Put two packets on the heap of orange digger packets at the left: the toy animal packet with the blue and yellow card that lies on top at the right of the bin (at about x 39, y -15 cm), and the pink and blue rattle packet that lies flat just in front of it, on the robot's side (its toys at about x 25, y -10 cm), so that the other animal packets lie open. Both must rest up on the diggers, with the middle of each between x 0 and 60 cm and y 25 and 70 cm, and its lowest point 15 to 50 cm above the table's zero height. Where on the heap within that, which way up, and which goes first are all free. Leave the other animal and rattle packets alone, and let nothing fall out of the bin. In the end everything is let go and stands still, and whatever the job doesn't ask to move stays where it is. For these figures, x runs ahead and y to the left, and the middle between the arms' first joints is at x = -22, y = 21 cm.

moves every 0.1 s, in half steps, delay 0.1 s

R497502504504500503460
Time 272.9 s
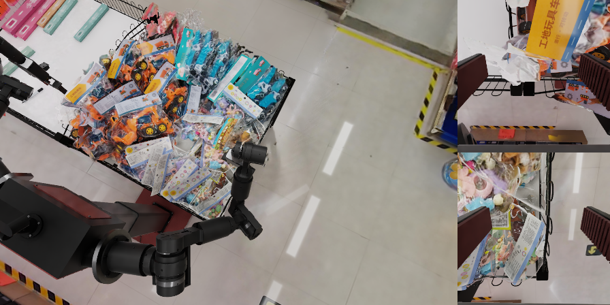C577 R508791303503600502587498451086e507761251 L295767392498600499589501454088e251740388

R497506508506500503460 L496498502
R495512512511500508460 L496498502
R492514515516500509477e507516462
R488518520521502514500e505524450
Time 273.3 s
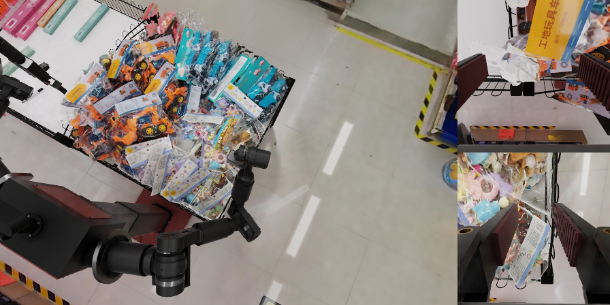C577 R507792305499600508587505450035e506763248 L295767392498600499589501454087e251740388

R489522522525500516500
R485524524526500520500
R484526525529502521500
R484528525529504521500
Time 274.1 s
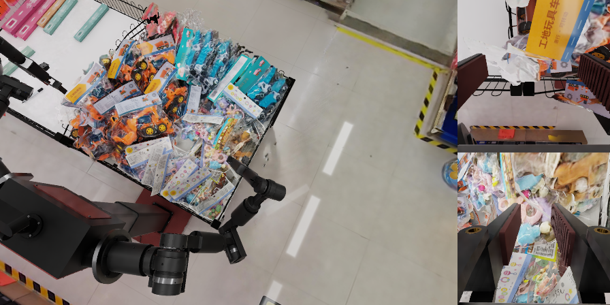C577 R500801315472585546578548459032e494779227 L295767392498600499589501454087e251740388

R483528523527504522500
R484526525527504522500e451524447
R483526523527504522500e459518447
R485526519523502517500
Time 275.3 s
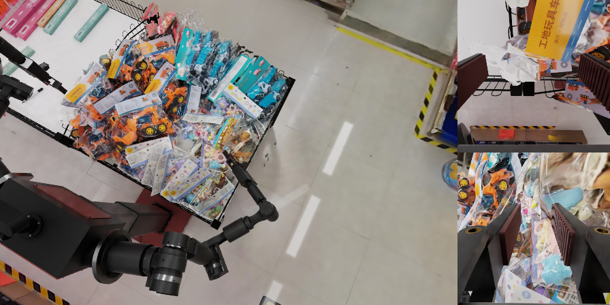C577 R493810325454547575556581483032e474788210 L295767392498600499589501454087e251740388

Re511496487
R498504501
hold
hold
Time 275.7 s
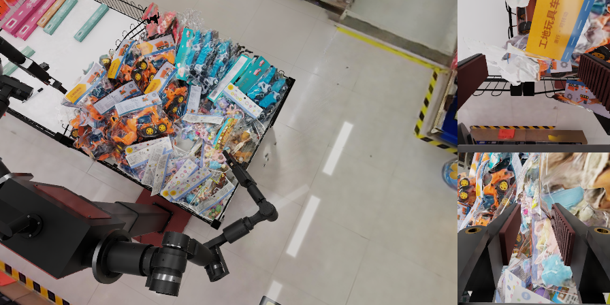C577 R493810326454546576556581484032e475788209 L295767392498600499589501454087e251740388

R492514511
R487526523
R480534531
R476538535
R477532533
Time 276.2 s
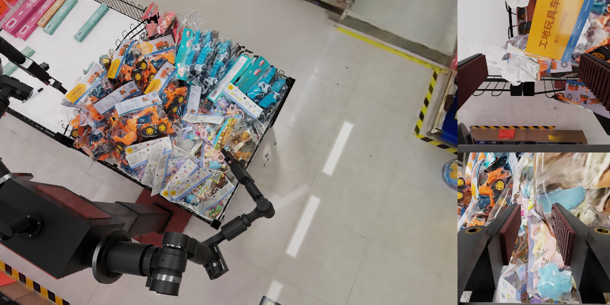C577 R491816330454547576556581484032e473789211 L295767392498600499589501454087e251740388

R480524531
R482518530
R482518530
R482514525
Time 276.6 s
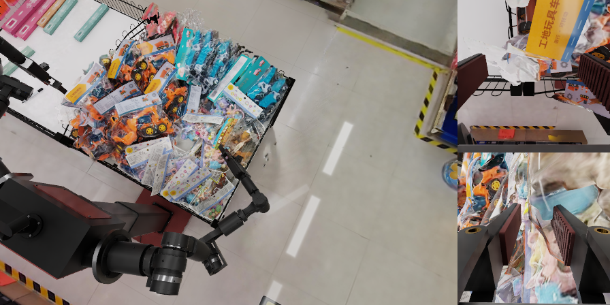C577 R487821336454547576556581484032e470789214 L295767392498600499589501454087e251740388

R484512522
R492508511500498500469
R497502504500498500469
R499500503500498500479
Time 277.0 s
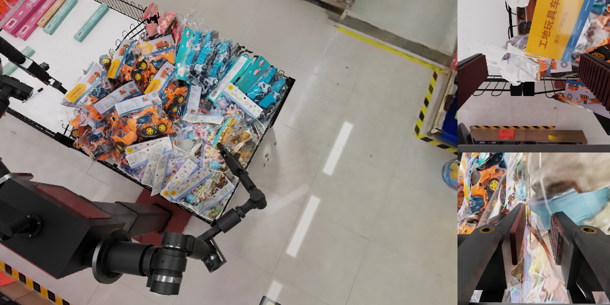C577 R484823340453546575555582484012e469789217 L295767392498600499589501454087e251740388

hold
hold
hold
hold
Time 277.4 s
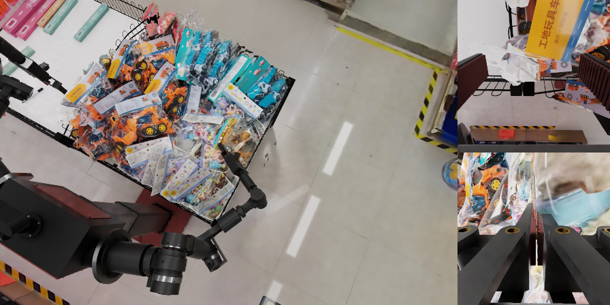C577 R484822340453546575555582485001e470789217 L295767392498600499589501454087e251740388

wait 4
R500486500
R502470499
R502458499501502497500
R499454498
R497452499
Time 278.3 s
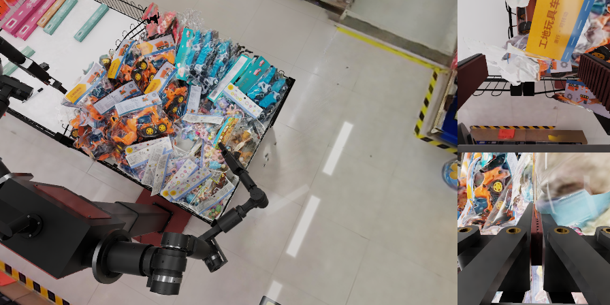C577 R484817340454548575556581483000e470789217 L295767392498600499589501454087e251740388

R500452500
R500442500
R500432500
R501422502
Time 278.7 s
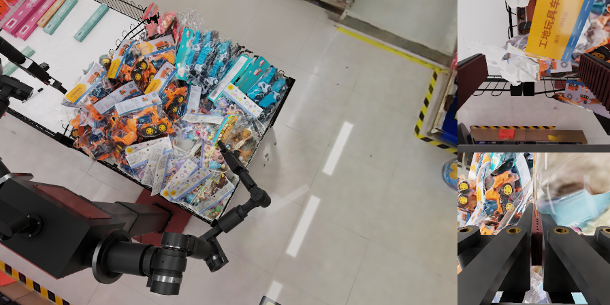C577 R484807339454548575555581482000e473789218 L295767392498600499589501454087e251740388

R501422502
R499420503
R498418501
R500420500
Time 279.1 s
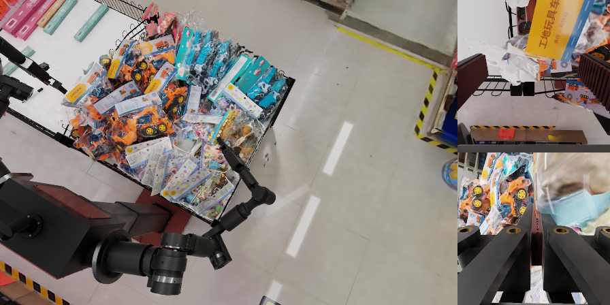C577 R484792339454548575555581482000e478787221 L295767392498600499589501454087e251740388

R501420502
R498422501
R496418502
R492420506e548476518
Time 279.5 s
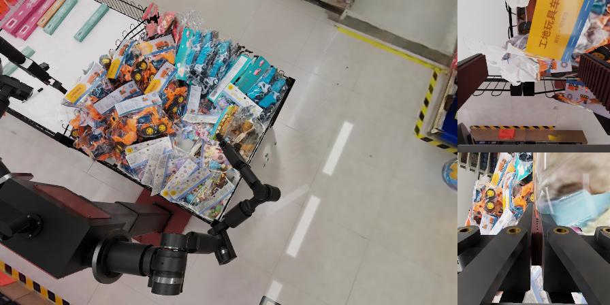C577 R484776339454548575555581482000e485784227 L295767392498600499589501454087e251740388

R489422508e548474518
R488436507
R488448507
R491462505
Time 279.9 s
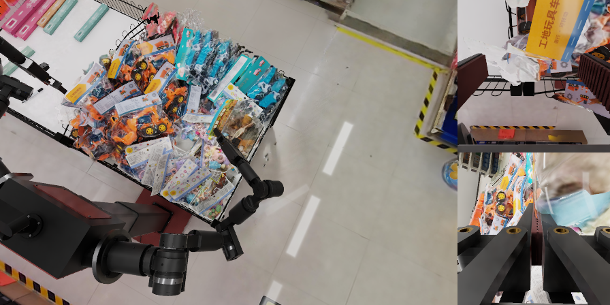C577 R482762341454548575556581482000e493780231 L295767392498600499589501454087e251740388

R493470504
R496484500e515492494
R497494499e512496489
R499500498
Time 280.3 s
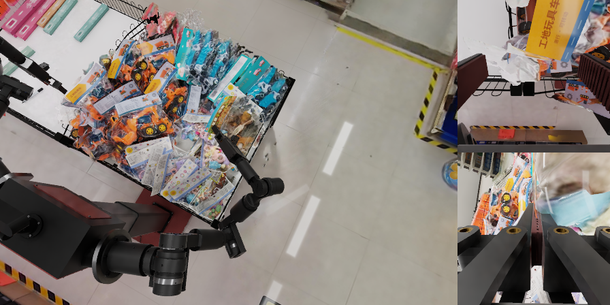C577 R481757341454547575556581483000e496777234 L295767392498600499589501454087e251740388

hold
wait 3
R487494509
R475488518501498502500
R458480531
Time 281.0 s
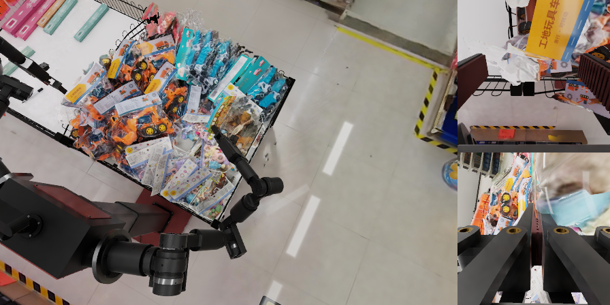C577 R479757342454547575556581483000e496777234 L295767392498600499589501454087e251740388

R445474541503496501500
R428466552504494500500
R416460560504494503500
R409456564504492503500
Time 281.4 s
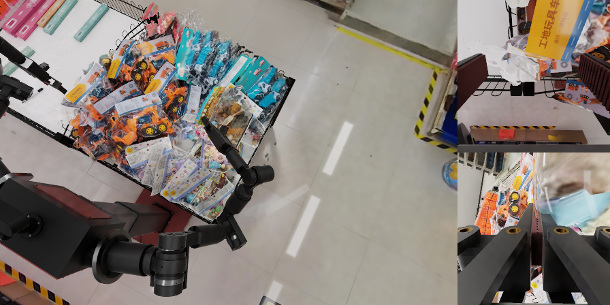C577 R467751351452546575555582485000e494775242 L295767392498600499589501454087e251740388

R409458564504492503500
R407462563505492502500
R405466564504494503500
R404476562503494501500
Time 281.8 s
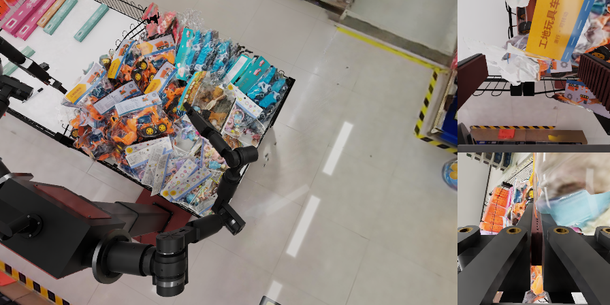C577 R449744364447543573554583490000e488771255 L295767392498600499589501454087e251740388

R399476562505492502500
R398482560504490503500
R398488560504490503500
R398492559505490504500e436488541
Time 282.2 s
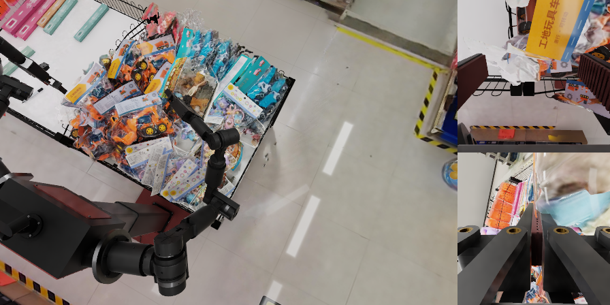C577 R429740377443541571554584495000e479768265 L295767392498600499589501454087e251740388

R397496557505492504500
R397502557502492504500
R394502556502490504500
R397502554505492504500
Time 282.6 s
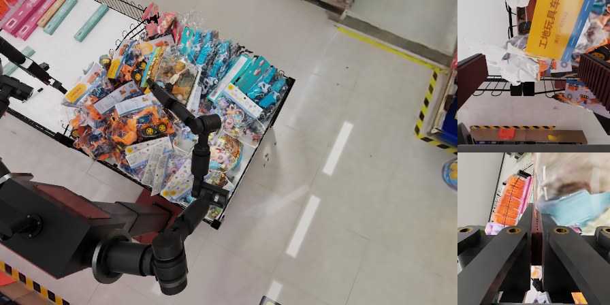C577 R409740390438537569552586500000e467765273 L295767392498600499589501454087e251740388

R401502552505492504500
R417516544502492504500
R429524537501494502500
R458542522
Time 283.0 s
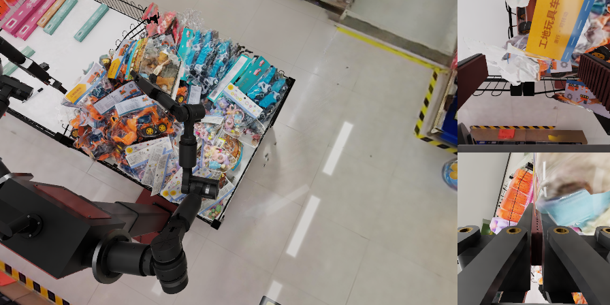C577 R391743400433534566550587505000e457762277 L295767392498600499589501454087e251740388

R478556509
R492554502
R497544499
R500534500
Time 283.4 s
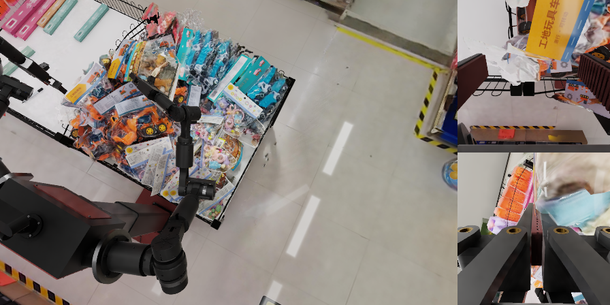C577 R387753402433534566550587505000e454764275 L295767392498600499589501454087e251740388

R500530500e514510488
R500528500e517508489
R500526500
R499518498500500500530
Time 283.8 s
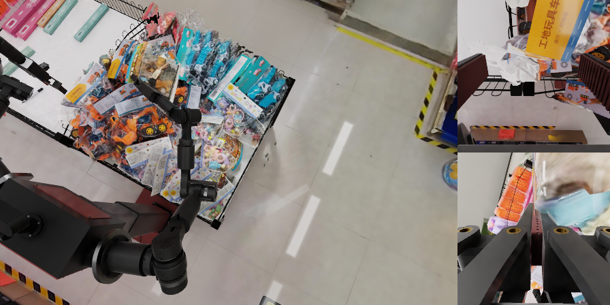C577 R387757403433533566549587507000e456766273 L295767392498600499589501454087e251740388

R499510498498500501530
R499508498498500501525
R499502498500500500507
hold
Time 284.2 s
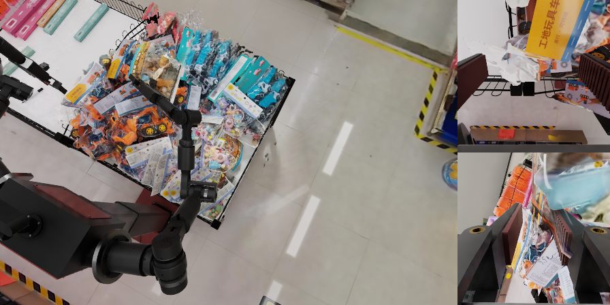C577 R386759403433533566549587506029e456767272 L295767392498600499589501454087e251740388

hold
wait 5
R511494490
R523488479
R536484465
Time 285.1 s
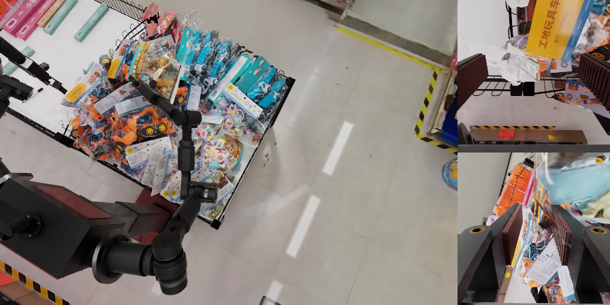C577 R387758401432533566549587507029e457768271 L295767392498600499589501454087e251740388

R546480458
R548484454
R548486454
R543498453492498489500
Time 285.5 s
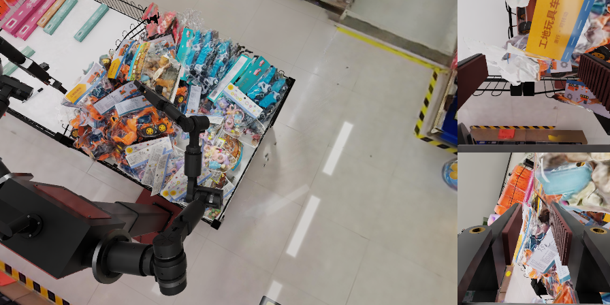C577 R396755392432533566549587507029e463770268 L295767392498600499589501454087e251740388

R538508453484494479500
R539512450483492473500
R541518445480494470500
R541520445480494470500
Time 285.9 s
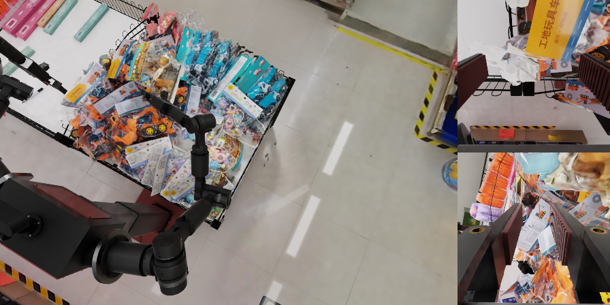C577 R404757381436550558561579499029e472766270 L295767392498600499589501454087e251740388

R542518442481492469500
R540520443480492470500
R540520443479492468500
R540522447480492470500
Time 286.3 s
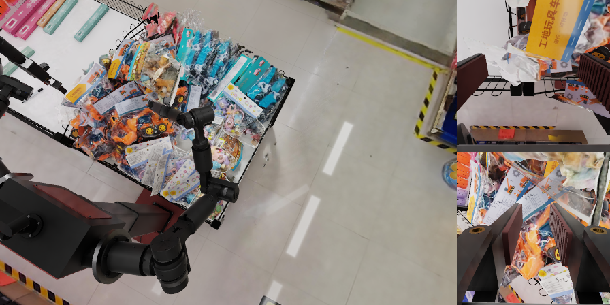C577 R412762368446571545577563491029e480756277 L295767392498600499589501454087e251740388

R540526447480492470500
R540532447480494470500
R537532451480494470500
R535534454480492470500
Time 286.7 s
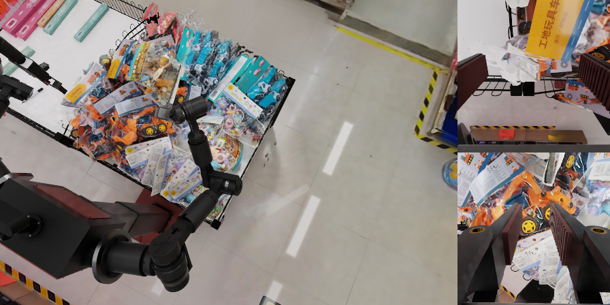C577 R420769357462587530589543488029e482747282 L295767392498600499589501454087e251740388

R534536457477492469500
R533538460477494469500
R532540463480494470500
R532544463480492470496
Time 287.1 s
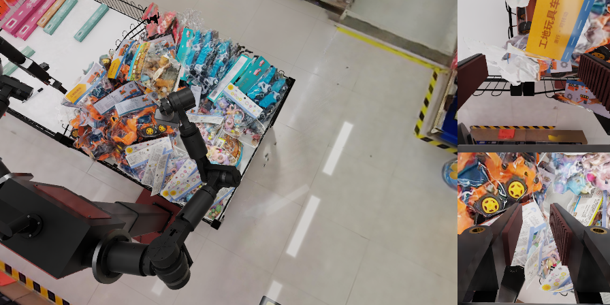C577 R428777348481597514597521486029e480739286 L295767392498600499589501454087e251740388

R530546464478492471500
R530548466478494471500e465488514
R530548466478494471500
R527550465478494471500
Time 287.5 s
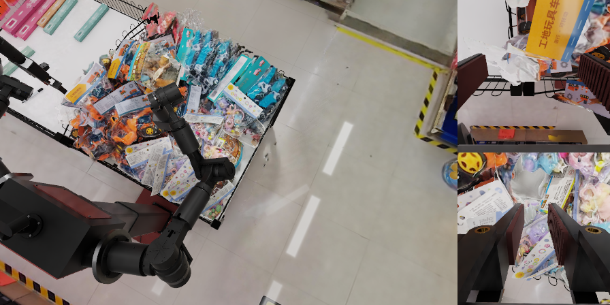C577 R434787340502600497599497490025e475736289 L295767392498600499589501454087e251740388

R530548466478492471500
R530548466477492469500
R530548466480494470500
R529548469480494470494
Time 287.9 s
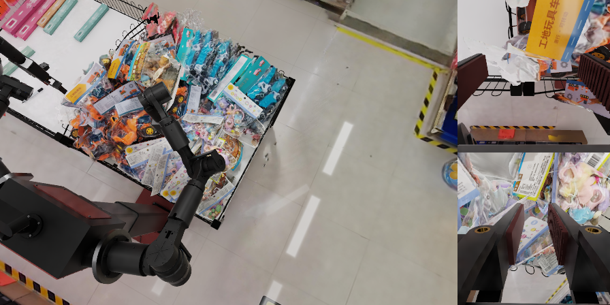C577 R441797333524595482597475498025e467734292 L295767392498600499589501454087e251740388

R528546472479494473494
R524544474484496479495
R522542477490496485500
R525550478494498494500
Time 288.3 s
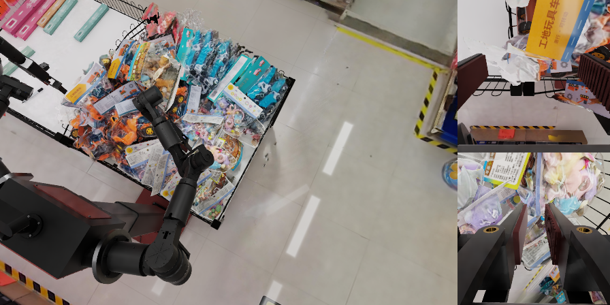C577 R446807327541587472591459506018e460735292 L295767392498600499589501454087e251740388

R529556478
R530554480
R525548482
R518534486
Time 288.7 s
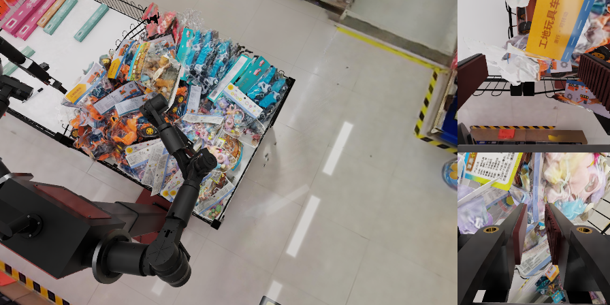C577 R452817324542586471590458507018e463741289 L295767392498600499589501454087e251740388

R511522490
R504512495
R502504499
hold
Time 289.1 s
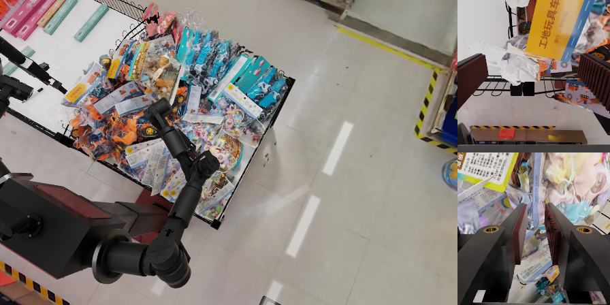C577 R454821322542586470590458507018e465743287 L295767392498600499589501454087e251740388

hold
R505510497
R512522496
R515526494
R514524493
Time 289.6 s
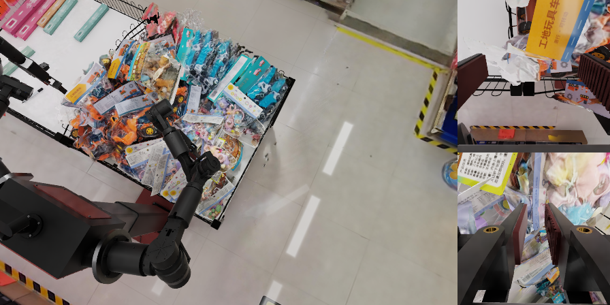C577 R455824321542586470590458507018e466744287 L295767392498600499589501454087e251740388

R511520494
R511520494501500497500
R512524493
R511522492
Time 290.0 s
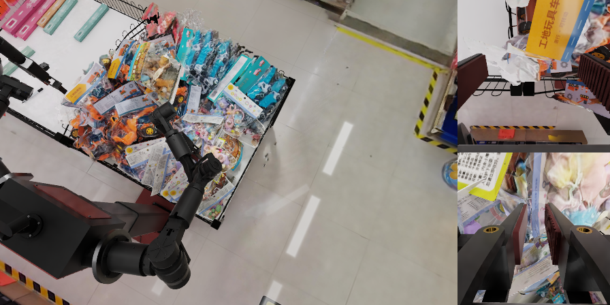C577 R457828320543585471590457507018e468746285 L295767392498600499589501454087e251740388

R517514498
R524510503
R519506501
R518502504
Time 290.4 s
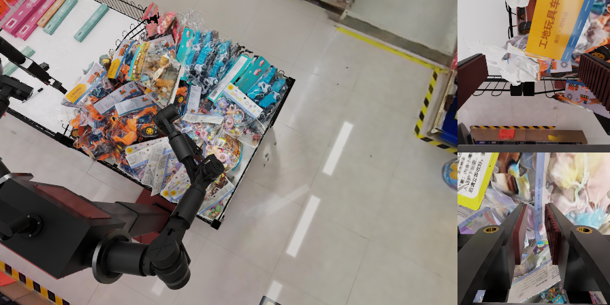C577 R460831320543585471590457506018e470747284 L295767392498600499589501454087e251740388

R524502508
R521502505
R519502506
R522502507
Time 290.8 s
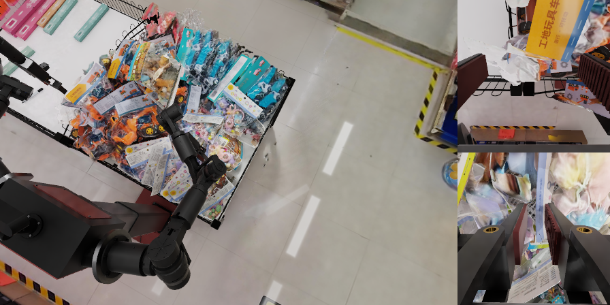C577 R464831321543585471590457506018e472747284 L295767392498600499589501454087e251740388

R522502507
R511500503
hold
R500492491495502496500
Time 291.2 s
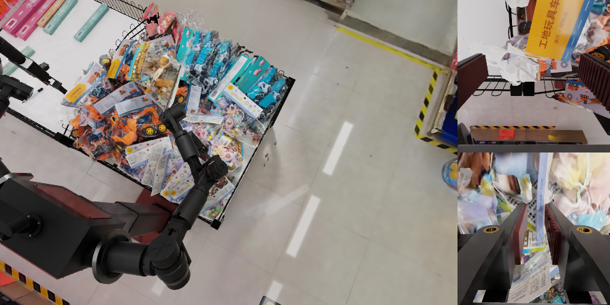C577 R467832322543585471590457506018e473746284 L295767392498600499589501454087e251740388

R498482483488504490500
R496478480486504487500
R494484489491502491500
R495484487491502491506
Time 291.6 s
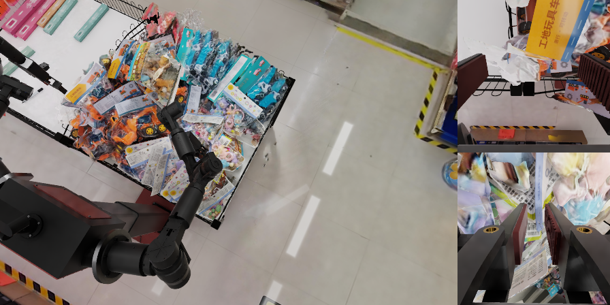C577 R467829319547580464587452507018e468745286 L295767392498600499589501454087e251740388

R495480482489504488506
R494478480486504487506
R495486487491502491500
R495494496
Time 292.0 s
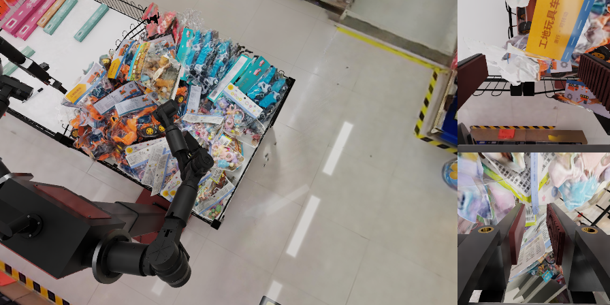C577 R467825315552573457584446510022e460742289 L295767392498600499589501454087e251740388

hold
hold
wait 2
R508502494
R515506485501498502500
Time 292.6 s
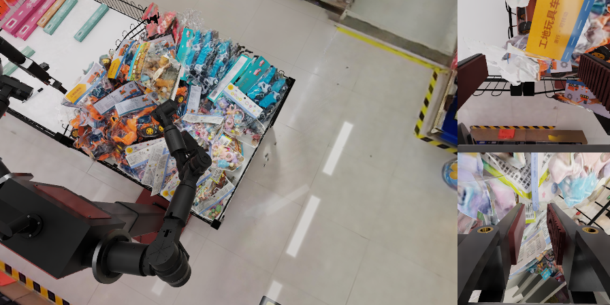C577 R467825315553572456583445510023e459742289 L295767392498600499589501454087e251740388

R518510483
R517512484
R514514488
R512516489
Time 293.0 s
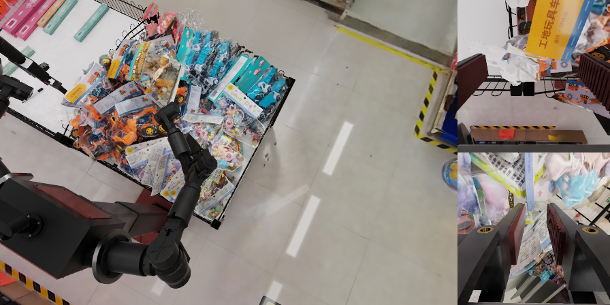C577 R470827312553573457583446511023e464745287 L295767392498600499589501454087e251740388

R512516489
R511516490
R511514492
R510514493
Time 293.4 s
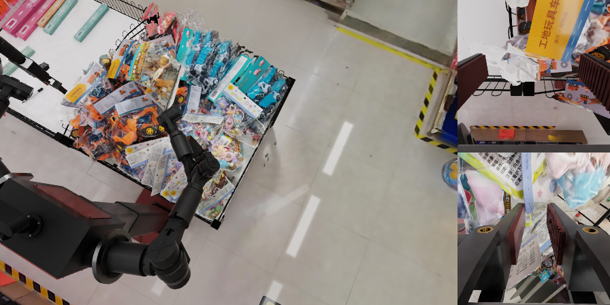C577 R472829310553573457583446511023e467747285 L295767392498600499589501454087e251740388

R504506495500500500492
R496500497500498500492
R496498497500500500479
R499500498500500500485
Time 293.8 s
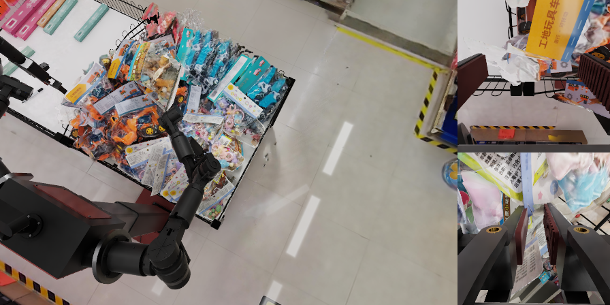C577 R473831310554573457583445511014e468748284 L295767392498600499589501454087e251740388

R500500500500500500490
R500500500500500500491
R499502498500500500491
R500502500500500500491
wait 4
R494488501500496500491
R488476504498492501491
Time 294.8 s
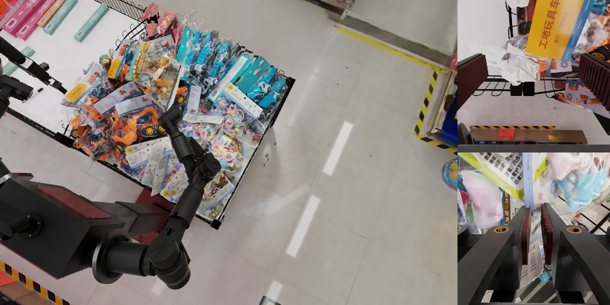C577 R472830310554573458583445511010e468748284 L295767392498600499589501454087e251740388

R486472507498490501491
R484470508500490500492
R486472507500490500493
R486470507500490500494
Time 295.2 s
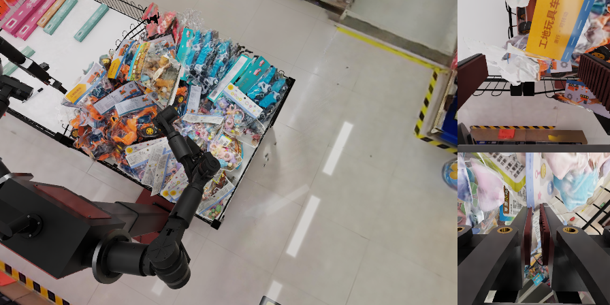C577 R470825310556572460582446517007e467746285 L295767392498600499589501454087e251740388

R488466507500490500495
R489462508500490500496
R492452506502490499496
R497446506502490499500
